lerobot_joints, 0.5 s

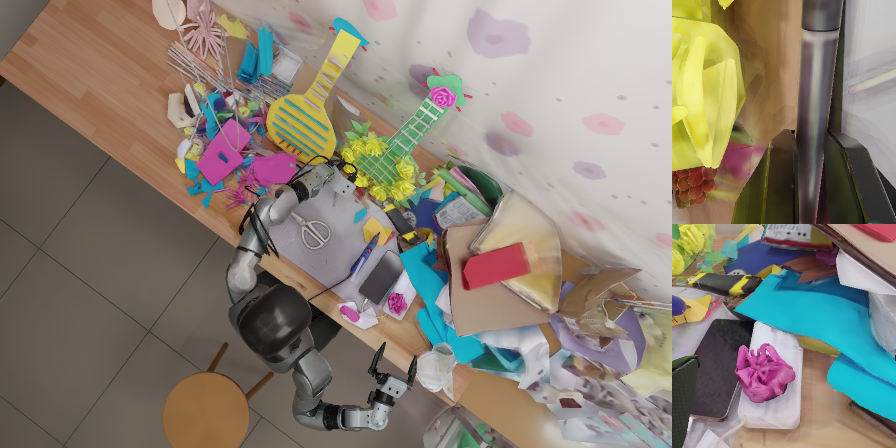R joints 19 -20 -63 -37 35 38 70, 175 -274 185, 88 40 -26, 40 -91 -6, 82. L joints -93 44 -121 50 -45 10 -38, 395 227 14, 31 4 -95, -95 -10 -31, 11. Camera 219 21 1373, 5 6 -100, 74 -67 0
{"right_j1.pos": 18.8, "right_j2.pos": -19.9, "right_j3.pos": -63.3, "right_j4.pos": -36.6, "right_j5.pos": 34.9, "right_j6.pos": 37.8, "right_j7.pos": 70.2, "right_grip.pos": 100, "left_j1.pos": -93.2, "left_j2.pos": 43.9, "left_j3.pos": -120.8, "left_j4.pos": 50.5, "left_j5.pos": -45.1, "left_j6.pos": 9.7, "left_j7.pos": -38.2, "left_grip.pos": 13}

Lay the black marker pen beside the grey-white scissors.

{"right_j1.pos": 18.8, "right_j2.pos": -19.9, "right_j3.pos": -63.3, "right_j4.pos": -36.6, "right_j5.pos": 34.9, "right_j6.pos": 37.8, "right_j7.pos": 70.2, "right_grip.pos": 100, "left_j1.pos": -95.7, "left_j2.pos": 47.4, "left_j3.pos": -123.0, "left_j4.pos": 48.8, "left_j5.pos": -38.7, "left_j6.pos": -3.6, "left_j7.pos": -39.9, "left_grip.pos": 0}
